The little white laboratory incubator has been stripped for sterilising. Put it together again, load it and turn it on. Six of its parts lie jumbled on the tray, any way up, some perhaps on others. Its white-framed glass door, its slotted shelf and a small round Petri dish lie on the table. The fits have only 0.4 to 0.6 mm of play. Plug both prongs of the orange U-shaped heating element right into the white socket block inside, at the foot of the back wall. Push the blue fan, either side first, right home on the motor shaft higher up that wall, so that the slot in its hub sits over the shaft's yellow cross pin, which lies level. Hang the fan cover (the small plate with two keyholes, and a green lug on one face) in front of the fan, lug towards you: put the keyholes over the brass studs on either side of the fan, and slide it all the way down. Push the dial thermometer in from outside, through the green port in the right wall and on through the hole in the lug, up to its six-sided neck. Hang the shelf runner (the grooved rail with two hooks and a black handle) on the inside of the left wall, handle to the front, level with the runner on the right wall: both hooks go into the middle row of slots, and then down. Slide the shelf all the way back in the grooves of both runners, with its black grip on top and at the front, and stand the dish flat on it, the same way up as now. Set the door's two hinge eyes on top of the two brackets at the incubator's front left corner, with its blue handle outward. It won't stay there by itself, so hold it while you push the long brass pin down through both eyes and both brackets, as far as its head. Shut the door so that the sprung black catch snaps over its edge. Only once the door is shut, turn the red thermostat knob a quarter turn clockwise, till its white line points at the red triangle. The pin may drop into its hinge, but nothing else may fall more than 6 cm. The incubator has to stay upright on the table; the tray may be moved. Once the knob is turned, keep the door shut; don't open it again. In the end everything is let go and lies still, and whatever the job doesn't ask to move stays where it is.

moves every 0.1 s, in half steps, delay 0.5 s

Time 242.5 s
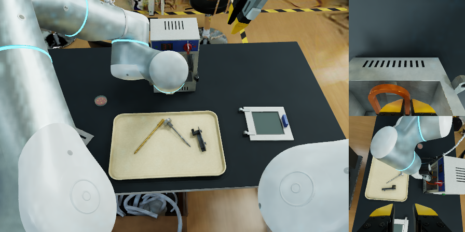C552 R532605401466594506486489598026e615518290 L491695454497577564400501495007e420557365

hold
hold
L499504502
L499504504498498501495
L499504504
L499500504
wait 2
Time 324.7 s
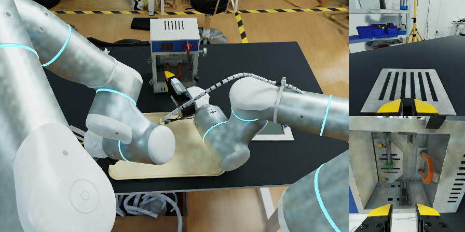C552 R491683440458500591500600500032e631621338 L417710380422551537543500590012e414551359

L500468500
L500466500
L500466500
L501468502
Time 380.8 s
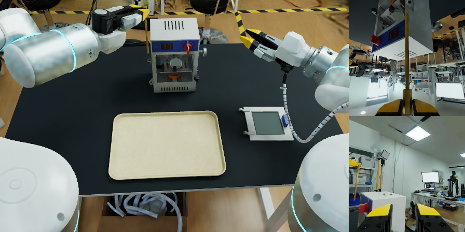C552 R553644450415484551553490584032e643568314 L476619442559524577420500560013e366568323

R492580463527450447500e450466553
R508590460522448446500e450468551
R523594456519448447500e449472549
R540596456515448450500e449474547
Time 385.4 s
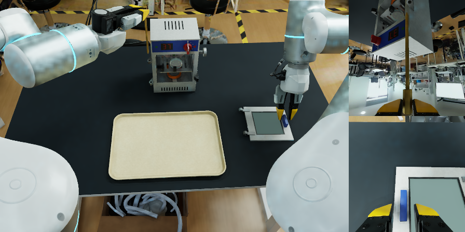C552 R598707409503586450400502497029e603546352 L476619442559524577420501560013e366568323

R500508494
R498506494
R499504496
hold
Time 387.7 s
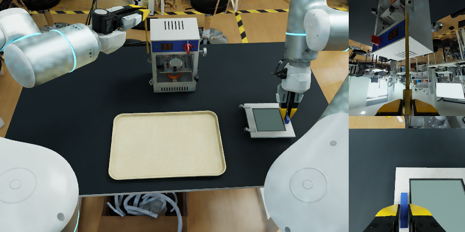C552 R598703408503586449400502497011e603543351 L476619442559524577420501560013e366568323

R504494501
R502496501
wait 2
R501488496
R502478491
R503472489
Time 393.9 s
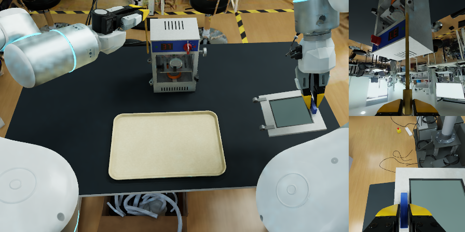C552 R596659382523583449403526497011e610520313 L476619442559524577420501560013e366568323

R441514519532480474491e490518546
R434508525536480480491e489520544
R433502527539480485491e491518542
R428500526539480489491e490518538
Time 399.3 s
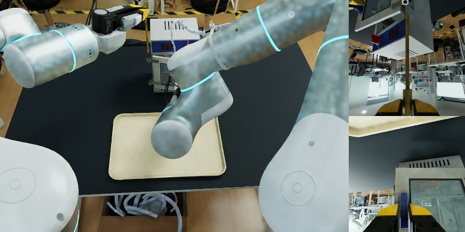C552 R513680431517550585402500519011e580553369 L476619442559523577421500561013e366569324

R499500504 L499510504
R499500504 L501508502
R499502504 L500510500
R501502504 L500510500
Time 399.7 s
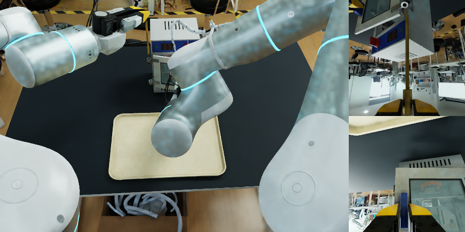C552 R513680432517551585402500520011e579553369 L476622443561523576422500563013e368568326

L499510502
R500500506 L501510502
R500502508 L500510500
R500502506 L500508500
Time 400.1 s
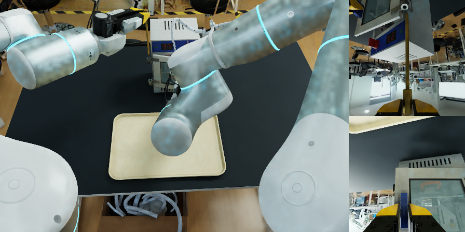C552 R513680433517550585402500520011e579553369 L476623444561522576422500563013e368570327

R499504504 L498504501
R500504506
R502502506
R501502504
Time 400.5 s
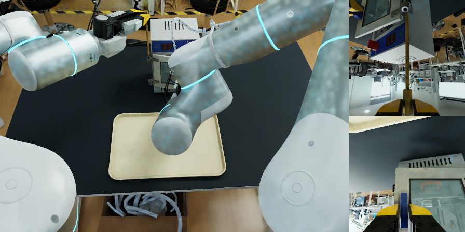C552 R513681434517551585402500519011e579553369 L476624444561522576422500563013e367572328

hold
hold
R500502500
hold
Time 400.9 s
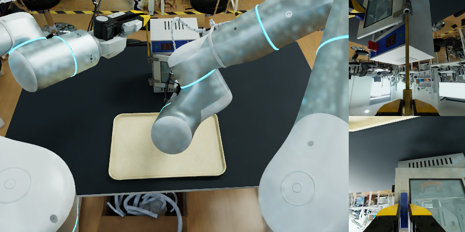C552 R513681435517551585402500520011e579553369 L476625444561522576422500563013e367572328

R500504500
hold
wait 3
L502500499
L502502499
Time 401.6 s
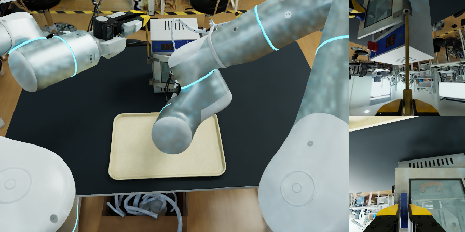C552 R513682435517550585402500519011e579554369 L476625444561523576422500563013e367572328

hold
L500504500
L500504500
L500506500
L500506500
L500506500
L501506502
L499506502
L498506501
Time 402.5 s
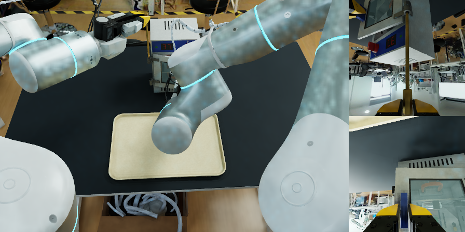C552 R513682435517550585402500519011e578554369 L476626444561522576422500563013e367573328

L498506501
hold
hold
hold
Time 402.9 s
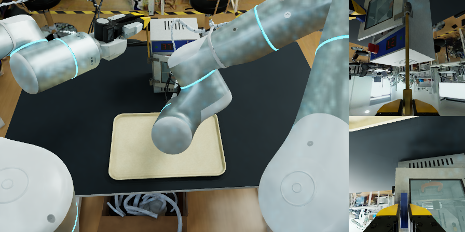C552 R513682435517550585402500519011e578554369 L476627444561523576422500563013e367574328

hold
L500502500
L500506500
L500508500
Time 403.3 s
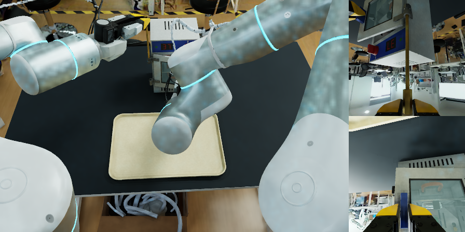C552 R513682435517550585402500519011e578554369 L476628444561523576422500563013e366575328

L498508501500498500490
L498508501e490522493
L498508499
L498510499
L498510501
L498510501
L498510501
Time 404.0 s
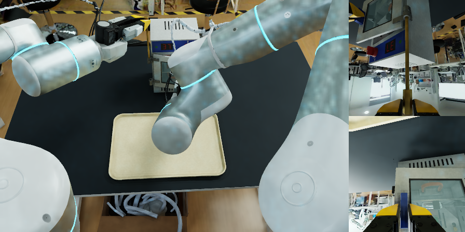C552 R513682435517550585402500519011e578554369 L476629444561523576422499563013e366577328

L500516500
L500522500
L498526499
L498522501
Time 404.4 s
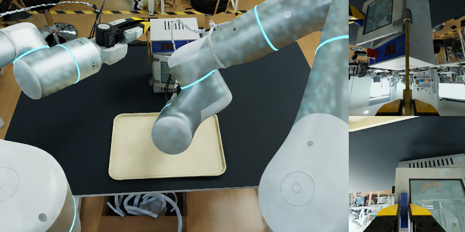C552 R513682435517550585402500519011e578554369 L476631444561522576422500562013e365580327

L500520500
L500520500
L500520500
L501520502
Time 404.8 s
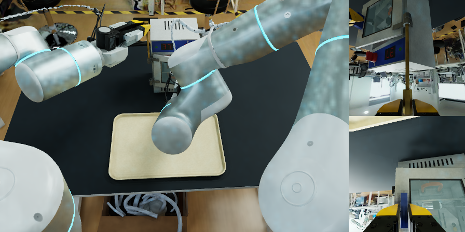C552 R513682435517550585402500519011e578554369 L476634444561522576422500562013e364583327

L501520502
L500520500
L498520501
L498520501
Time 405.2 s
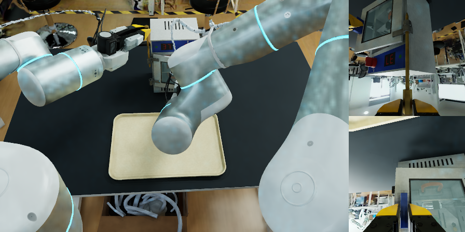C552 R513682435517550585402500519011e578554369 L476637444561522576422500562013e364587327

L500512500
L500512500
L500512500
L500514500
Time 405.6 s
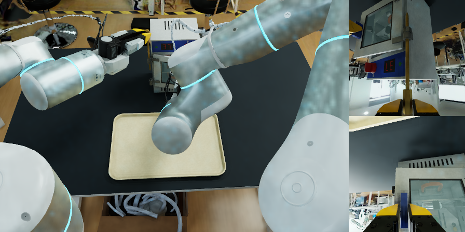C552 R513682435517550585402500519011e578554369 L476641444561522576422500562013e364591328

L498512501
L498512501
L500512500
L500512500
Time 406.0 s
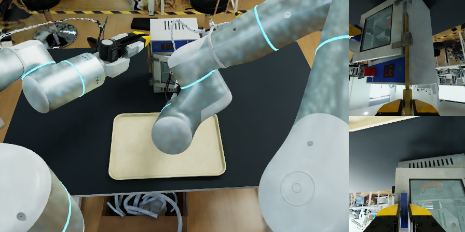C552 R513682435517550585402500519011e578554369 L476644444561522576422500562013e364593328

L498508501
L500508500
L500508500
L498510501
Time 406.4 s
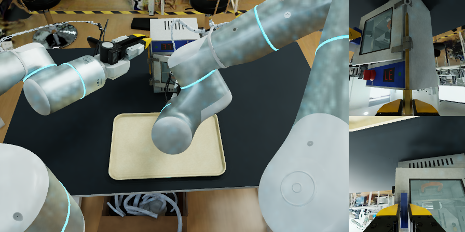C552 R513682435517550585402500519011e578554369 L476646444561522576422500562013e364595328

L498508501
L500508500
L500510500
L498510501
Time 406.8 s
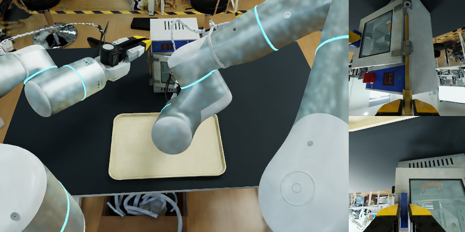C552 R513682435517550585402500519011e578554369 L476647444561522576422500562013e364597328

L499510502
L501508502
L500504500
L498502501
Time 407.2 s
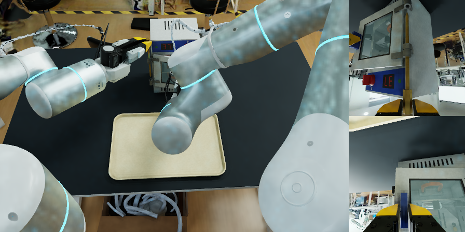C552 R513682435517550585402500519011e578554369 L476649444561522576422500562013e364598328

hold
hold
L498502501
L498506501502504499490
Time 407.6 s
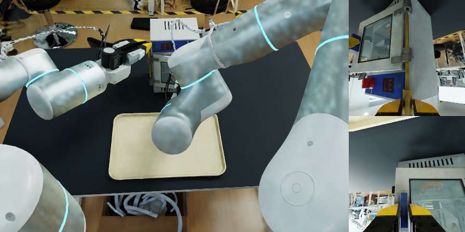C552 R513682435517550585402500519011e578554369 L476650444561522576422500562013e364599329

L498506501
L501510502
L501508502
L500508500
L500506500
L500506500
L500506500
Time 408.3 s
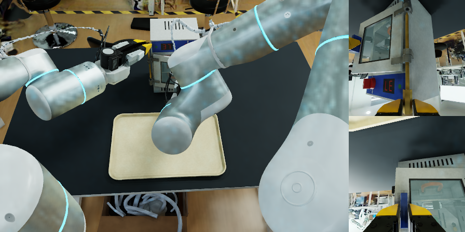C552 R513682435517550585402500519011e578554369 L476651444562521575423499564013e365599330

L500508500
L500506500
L501506502
L501506502
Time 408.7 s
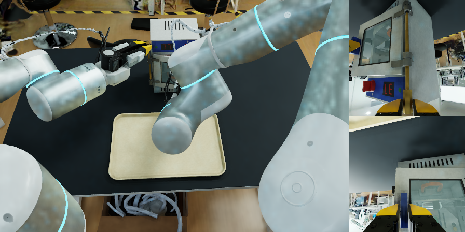C552 R513682435517550585402500519011e578554369 L476652444562522575423499564013e365600330

L500504500
hold
hold
hold
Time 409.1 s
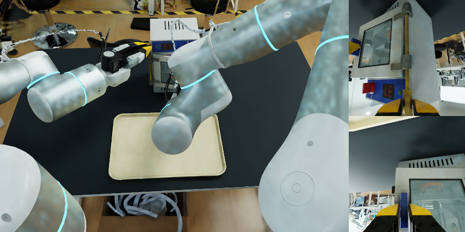C552 R513682435517550585402500519011e578554369 L476653444562522575423499564013e365601330

L500504500
L500508500
L498510501
L498512501
L498512501
L498512501501500498490e499520496
L498512501e499522496
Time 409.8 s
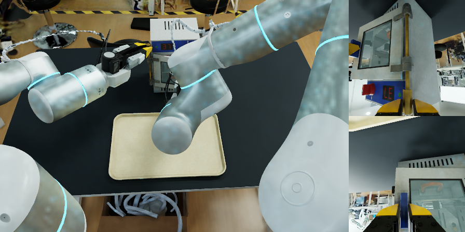C552 R513682435517550585402500519011e578554369 L476654444562522575423499564013e365602330

L499506502
L498504501
L498508501
L498510501
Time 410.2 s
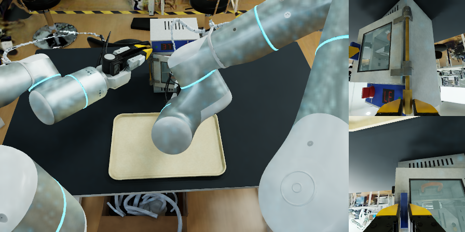C552 R513682435517550585402500519011e578554369 L476657444562521575423499564013e365604330

L498512501
L498514501
L498518501
L498518501
